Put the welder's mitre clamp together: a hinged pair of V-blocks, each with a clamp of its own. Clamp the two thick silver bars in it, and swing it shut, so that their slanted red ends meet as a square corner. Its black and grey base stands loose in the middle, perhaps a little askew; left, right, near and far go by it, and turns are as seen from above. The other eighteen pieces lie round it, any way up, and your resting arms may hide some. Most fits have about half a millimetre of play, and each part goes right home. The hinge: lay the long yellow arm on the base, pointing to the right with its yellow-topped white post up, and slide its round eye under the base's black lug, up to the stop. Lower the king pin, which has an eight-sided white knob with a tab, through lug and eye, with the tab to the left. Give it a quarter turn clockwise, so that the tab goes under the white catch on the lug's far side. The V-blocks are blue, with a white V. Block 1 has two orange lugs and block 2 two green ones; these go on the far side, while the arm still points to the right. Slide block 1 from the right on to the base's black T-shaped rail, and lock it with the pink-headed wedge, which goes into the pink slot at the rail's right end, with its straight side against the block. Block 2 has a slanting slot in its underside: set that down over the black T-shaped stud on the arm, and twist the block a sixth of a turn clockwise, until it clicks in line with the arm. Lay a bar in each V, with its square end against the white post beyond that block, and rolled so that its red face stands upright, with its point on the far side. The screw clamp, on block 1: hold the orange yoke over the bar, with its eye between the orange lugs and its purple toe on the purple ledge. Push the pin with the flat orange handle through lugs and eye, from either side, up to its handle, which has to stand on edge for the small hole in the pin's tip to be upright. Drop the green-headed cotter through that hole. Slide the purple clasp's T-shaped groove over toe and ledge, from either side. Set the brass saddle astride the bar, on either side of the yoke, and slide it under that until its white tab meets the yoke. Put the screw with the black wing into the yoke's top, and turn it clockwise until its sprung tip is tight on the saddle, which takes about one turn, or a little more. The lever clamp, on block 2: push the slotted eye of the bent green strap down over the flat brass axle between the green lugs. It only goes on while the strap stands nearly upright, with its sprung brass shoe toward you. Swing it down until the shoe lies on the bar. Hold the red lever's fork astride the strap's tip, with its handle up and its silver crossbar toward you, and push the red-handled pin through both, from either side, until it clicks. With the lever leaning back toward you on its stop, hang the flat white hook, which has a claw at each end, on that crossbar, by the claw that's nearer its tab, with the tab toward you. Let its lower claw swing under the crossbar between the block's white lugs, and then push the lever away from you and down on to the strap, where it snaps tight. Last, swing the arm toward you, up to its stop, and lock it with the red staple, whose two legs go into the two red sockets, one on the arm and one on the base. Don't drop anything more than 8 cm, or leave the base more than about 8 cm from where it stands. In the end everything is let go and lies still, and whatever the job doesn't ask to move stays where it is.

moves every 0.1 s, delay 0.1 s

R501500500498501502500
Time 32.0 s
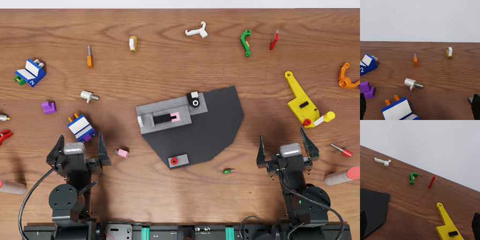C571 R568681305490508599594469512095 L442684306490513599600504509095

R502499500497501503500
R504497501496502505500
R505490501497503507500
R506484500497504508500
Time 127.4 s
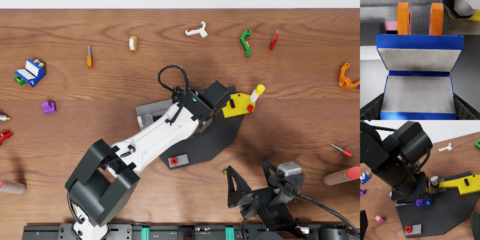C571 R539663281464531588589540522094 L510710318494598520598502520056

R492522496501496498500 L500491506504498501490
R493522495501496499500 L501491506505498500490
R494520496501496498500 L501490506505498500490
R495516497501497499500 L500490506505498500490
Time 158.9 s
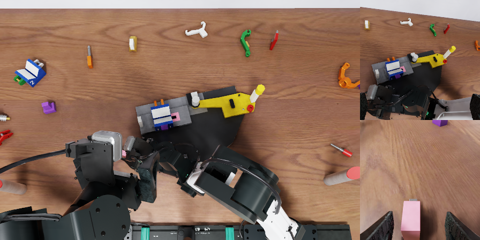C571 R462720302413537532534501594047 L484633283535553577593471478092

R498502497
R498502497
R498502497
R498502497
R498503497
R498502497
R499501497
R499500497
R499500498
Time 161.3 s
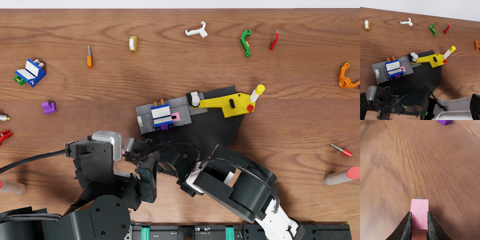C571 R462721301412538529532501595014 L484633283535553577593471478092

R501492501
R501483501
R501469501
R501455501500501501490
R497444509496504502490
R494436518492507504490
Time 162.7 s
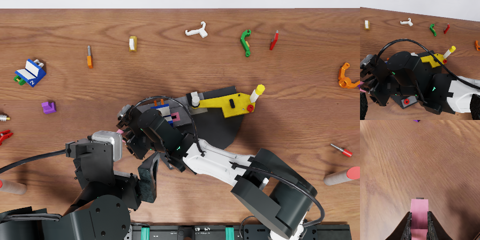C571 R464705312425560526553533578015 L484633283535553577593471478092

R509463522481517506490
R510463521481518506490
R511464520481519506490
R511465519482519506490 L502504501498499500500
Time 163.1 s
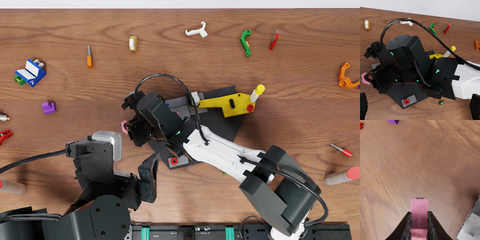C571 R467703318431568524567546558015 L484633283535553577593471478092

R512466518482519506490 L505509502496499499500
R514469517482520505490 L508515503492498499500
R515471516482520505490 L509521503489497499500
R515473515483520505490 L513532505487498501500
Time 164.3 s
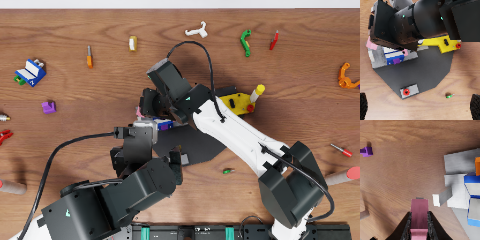C571 R479693326442579519580560499015 L495656291527568568596476487092

R513491508489514501490 L507544514506503508500
R509493508492511501490 L501534510504501508500
R510495507491512501490 L497533511506501509500
R511496506490512500490 L497536513509500508500
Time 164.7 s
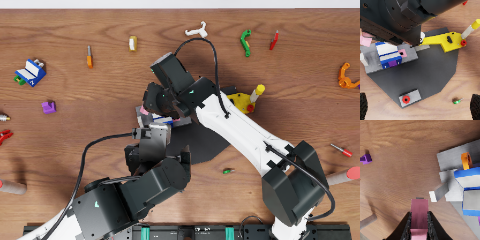C571 R482691327444581517580558485015 L499667295527565571596480482092

R513496506488514500490 L495546513511501511500
R510495507491512501490 L492536509508500510500
R511495507490513501490 L488535507509500511500
R513495506488515500490 L488537507512500510500
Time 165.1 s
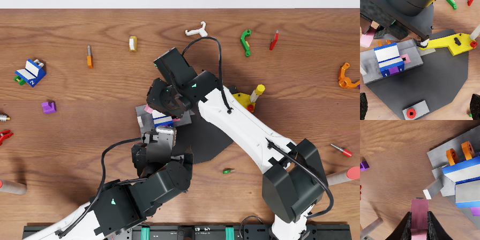C571 R485691327447584515578555471015 L500678298524559577597487480092

R513496506489514500490 L486539505511500511500
R515495507488517500490 L483534502509500511500
R517496506485519499490 L485526500509500509500
R519496506483521498490 L488519498506500508500
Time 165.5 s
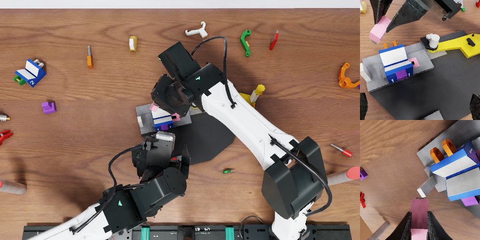C571 R490690328451587510574547453015 L496688300520552583598495480092

R519497507483523499490 L491511497503500506500
R519498506484523499490 L495504498502500503500
R520499505483524498490 L497504498
R520500504483524498490 L497504498
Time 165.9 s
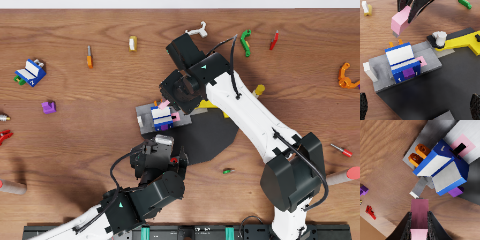C571 R496690329456590504564534431015 L495690300517551584598499480092

R519502505483524498490 L497504498
R519505505484524497490 L497504498
R518507504484524497490 L498505497
R518513504483524497490 L498504498
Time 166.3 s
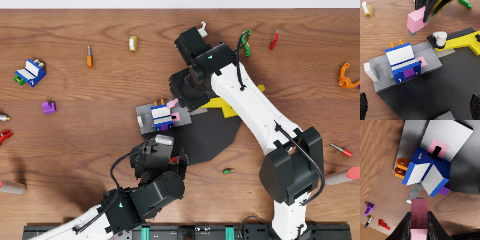C571 R502691329460591498547519414015 L495690300517551584598500480092

R518518504483525496490 L497504498
R514524504486520497490 L497505498
R509525503490515498490 L498505498
R507525500492511498490 L497505498
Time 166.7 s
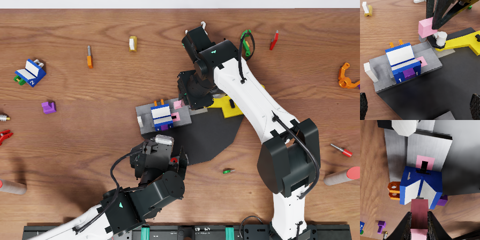C571 R505697332461592494531507405015 L495690300517551584598500480092

R507525496492509497490 L497505497
R508525495492507497490 L497505497
R508519495494506498490 L497505497
R507517495495505498490 L497505498
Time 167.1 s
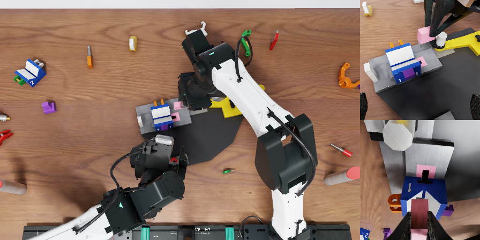C571 R505702332461592493526504404015 L495690300517551584598500480092

R506516495496504498490 L497505497
R505516495496503498490 L498503498
R505518494496503498490 L499502498
R505519493496503498490 L499502498
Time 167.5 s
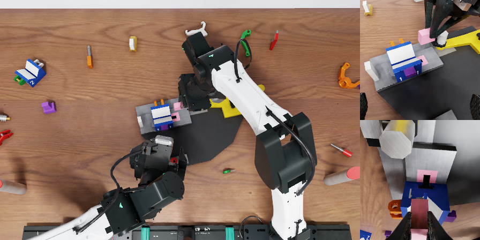C571 R505704333461592494525504403015 L495691300517551584598500480092

R505516492495503498490 L499502498
R505513492495503497490 L499502499
R505510493496502498490 L498502499
R505509493496502498490 L498501499
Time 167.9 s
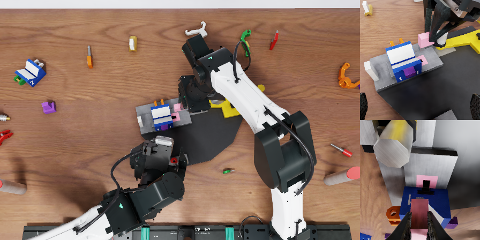C571 R505706332461592493524503403015 L495691300517551584598500480092

R505509493496502498490
R505509493496502498490
R505509493496502498490
R505509493496502498490
R504507494497502498490
R503505497
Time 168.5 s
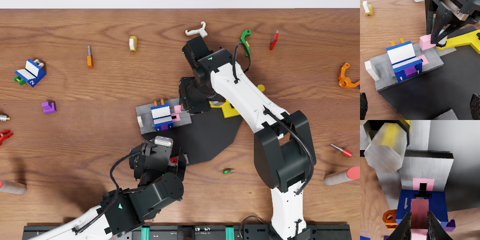C571 R506708331462592491523501403015 L494691300517550585598501480092

R502502499
R501501499
R501501499
R501501499
R501501499
R501501499
R501501499
R501501499
hold
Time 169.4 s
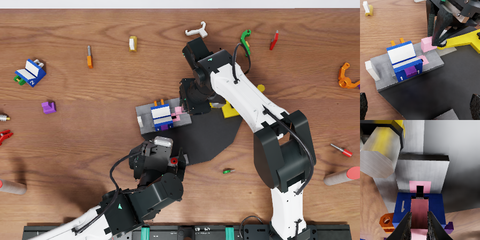C571 R506708331462592491522500403015 L494691300517550585598501480092

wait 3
R496499500
R493499499501499498490
R493498500
R493501501
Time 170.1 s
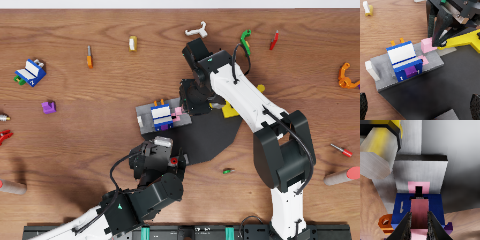C571 R505709330463592490522499403015 L494691300517550585598501480092

R494503504
R496503505
R496504504
R496506503
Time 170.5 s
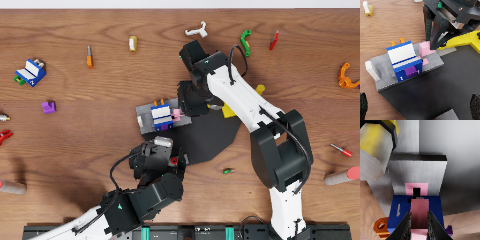C571 R505710330463593490522499403015 L494691300517550585598501480092

R497507502
R498507499
R499506499
R499504499
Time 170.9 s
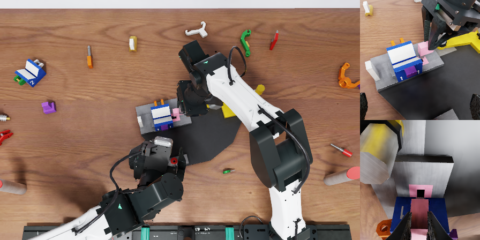C571 R504711330463593491522499403015 L494691300517550585598501480092

R498503500
R498503500
R498503500
R498502500
R498502500
R499502500
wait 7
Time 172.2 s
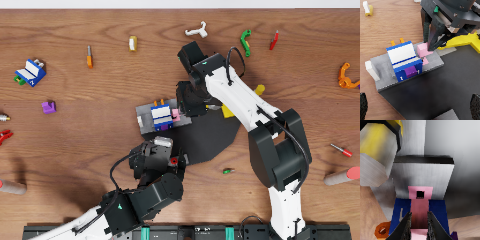C571 R504712330464593491523500403015 L494691300517550585598501480092

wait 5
R499501500
hold
R499501500
R499501500500501500490
R499501500
hold
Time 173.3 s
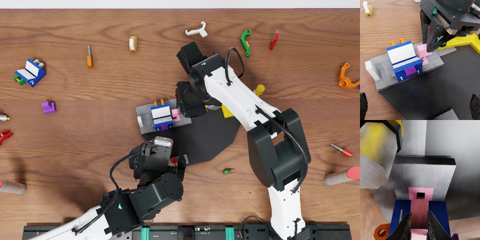C571 R503713330464593491523500403015 L494691300517550585598501480092

hold
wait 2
R500500500
R500501500501499500490
R500502500
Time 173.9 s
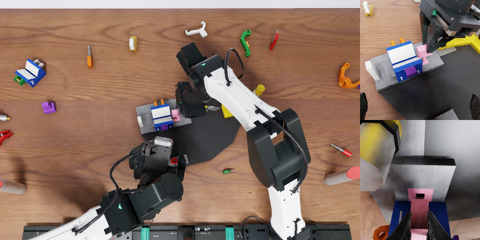C571 R503713330464593492522500402015 L494691300517550585598501480092

hold
R500501500
R499501500
R499502500
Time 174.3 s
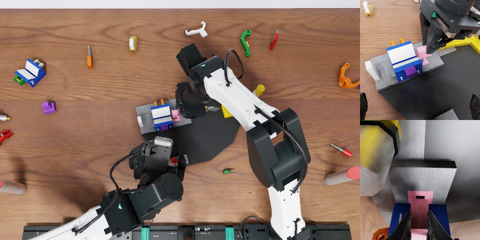C571 R503714330464593492522500402015 L494691300517550585598501480092

R500502499
R500503500
R500503500
hold
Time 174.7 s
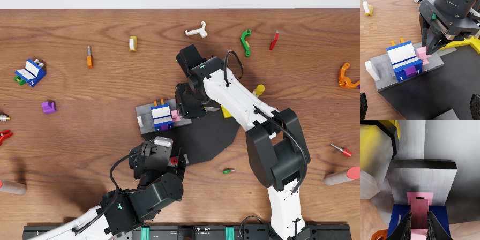C571 R503714330464593492522500403015 L494691300517550585598501480092

hold
hold
hold
R502507498499499498490
R504512497498500497490
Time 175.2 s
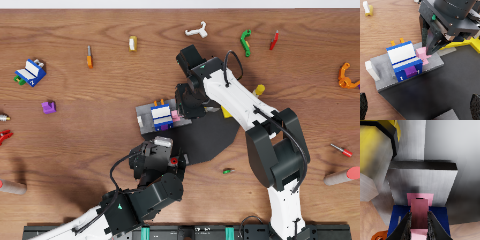C571 R503715330464593492522500403015 L494691300517550585598501480092

R504512497498500497490
R504512496497500497490
R506513495497500496490
R507514495497500496490
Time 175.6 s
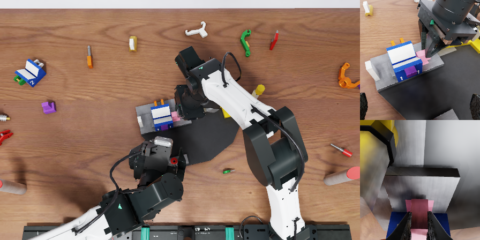C571 R503718330465593491523499403015 L494691300517550585598501480092

R508515495497500496490
R509514495497500496490
R509517494497500495490
R509520494496500495490
R508522493496500495490
R509521493496500495490
R509521493496500495490
R509521493496500495490
R509521493496500495490
R509521493496500495490
R509521493496500495490
R509521493496500495490
R509521493496500495490
R507517495497500496490
R506513496498500497490
R504510497498500498490
R503506499499500499490
R503506499499500499525
R503506498499500498525
R503506498499500498519
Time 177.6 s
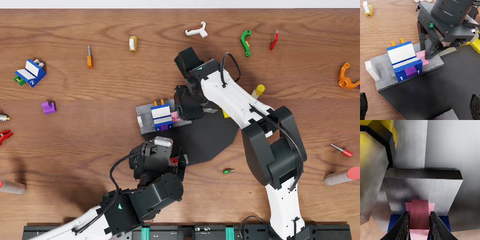C571 R503719330465593491523499403038 L494691300517550585598501480092

R502502500
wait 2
R502493501 L499499506499498501500
R504486502500500501500 L497498513498495501500
R506474505 L494495523497492501500
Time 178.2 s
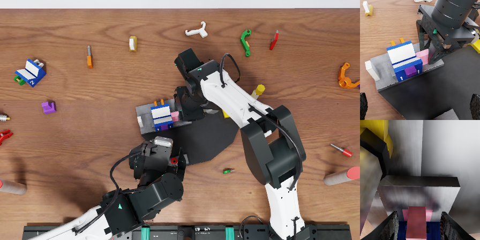C571 R504719329467594489523497403039 L494692300516551584598502481092

R506462510503500503500 L493489531496489500500
R510451518506501504500 L491486537495488500500
R516445523507502505500 L488488540494487500500
R517443524508503505500 L488490537494488499500
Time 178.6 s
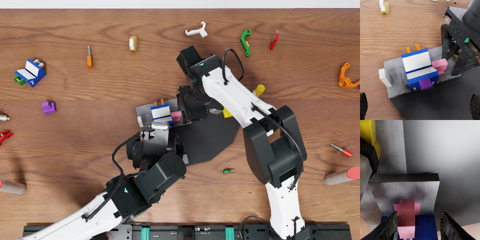C571 R508715328469594485522491403039 L489690311502555583600504496092

R519442526509504506500 L485491536494489499500
R522443527509506506500 L482492537494489498500
R526445527509507505500 L479492539493488498500
R518453522509505505500 L487494528495492498500
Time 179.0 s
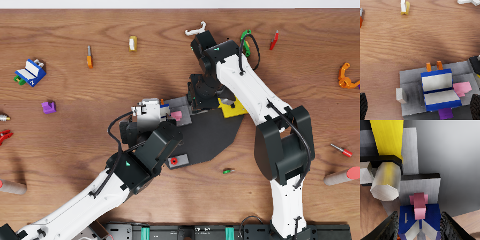C571 R516706334468594487515492401039 L482689323489561578599505510092

R519455521509505505525 L486495527496492498500
R523455520508507504525 L480496529495491497500
R530453524508509504512 L473496535494488497500
R524458521509507504500 L482496526496492497500
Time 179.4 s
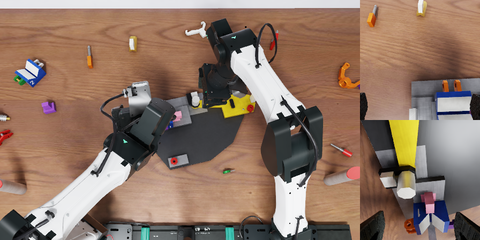C571 R523700339467594491507492401063 L475689331480565573598505522092

R525461519508508504522 L481497525496493497500
R528462517507508503522 L476498526495492497500
R533459520508510503510 L468498532495489497500
R526464518508508503500 L478498524497492497500
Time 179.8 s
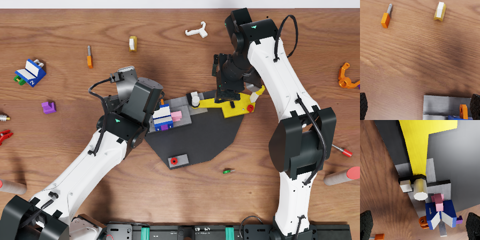C571 R532694344466594495498494400085 L466689339474569568595505532092

R523468514507508503510 L478500522497493497500
R523470512506508503510 L473501523496492496500
R526469513506509502505 L464502527495490496500
R521471512506507502500 L474501521496493497500
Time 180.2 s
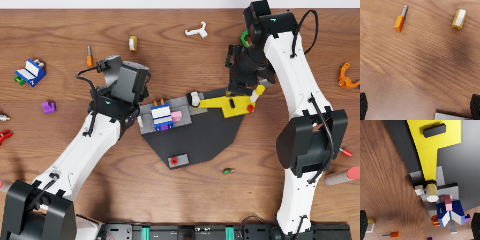C571 R540691347466594499491495401094 L457691345468572562591505541092

R516474510506506502500 L475502520497493497500
R513478508505505502500 L472503521497493496500
R514479507504505502500 L462505523496490496500
R512480507504505502500 L472504517497493497500
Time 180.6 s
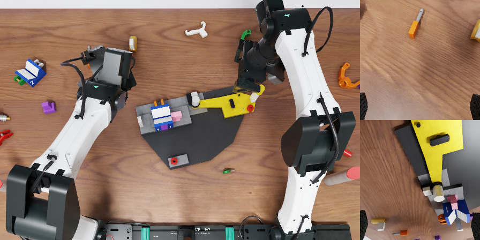C571 R544688349466594502486497401094 L448692350464575556587504550092

R508483506504504502500 L473504517497494496500
R504485504504503502500 L469505517497494496500
R503485504503502502500 L460508520497491496500
R503485503503502502500 L470507514497494497500
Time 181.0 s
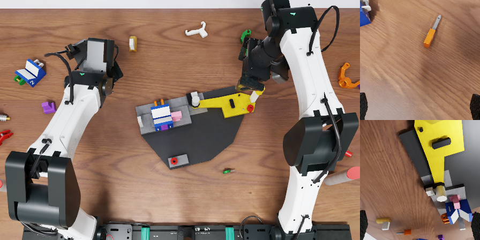C571 R545688349465594503485497401094 L437694355462577550582504557092

R503485504504502502500 L471508513497494496500
R503486504504502502500 L468508514498494495500
R503487503503502502500 L459510516498492495500
R503487503503502502500 L469509511498494496500
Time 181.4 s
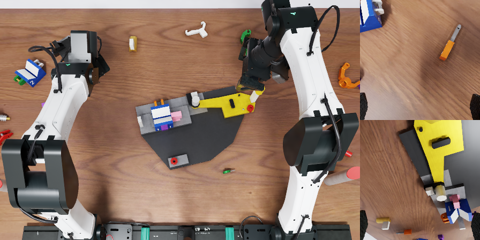C571 R545687349465594503485497401094 L427697358460580545577503563092

R503486503503502502500 L470511510497495496500
R503487503503502502500 L468512510498494496500
R503486503503502502500 L459515511498492496500
R503486503503502502500 L468512508498494496500
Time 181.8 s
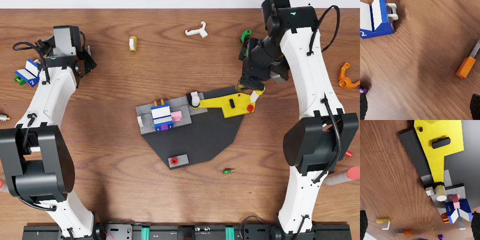C571 R545687349465594503485497401094 L417702360459582540572503569092

R503486504503502502500 L468512507498495496500
R503486504504502502500 L466513507499495496500
R503486504504502502500 L460516507499494496500
R503487504503502502500 L468514505498495496500
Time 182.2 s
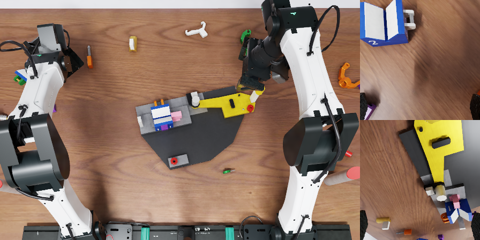C571 R545687349465594503485497401094 L407706361458584535568503574092

R503487503503502502500 L473512505499496496500
R503487503503502502500 L477510506500497497500
R503487503503502502500 L476511504500497497500
R503487503503502502500 L476511503500497497500
